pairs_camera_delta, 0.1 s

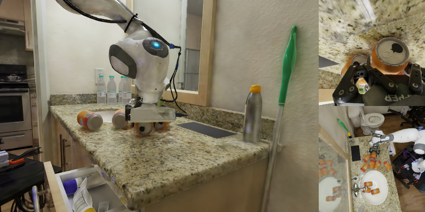R -61 72 748, -15 66 74, -98 -1 -19, 71. Camera 211, 3 -99 -15

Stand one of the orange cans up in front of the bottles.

position x=+1 y=+2 z=+2 rotation rx=-0.2 ry=+0.7 rz=-0.5 grip=-40
